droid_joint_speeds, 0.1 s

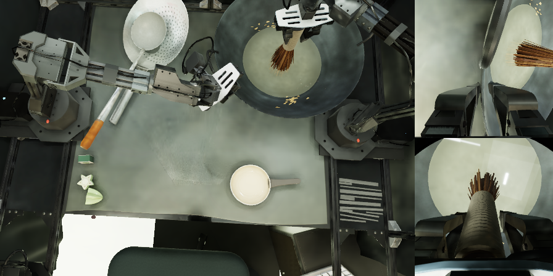R joints -43 -12 16 -1 85 37, 199 -248 210, 1 1 -100, 21 -98 -1, 38. L joints -4 21 -4 37 48 -151, 66 -92 145, 42 -49 -77, 50 -58 64, 10. Camera -284 -27 1012, 22 1 -98, 6 -100 1

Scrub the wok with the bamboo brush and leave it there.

[0.01, 0.03, 0.05, 0.00, -0.08, 0.01, 0.30, 0.00, 0.00, 0.00, 0.00, 0.00, 0.00, 1.00]
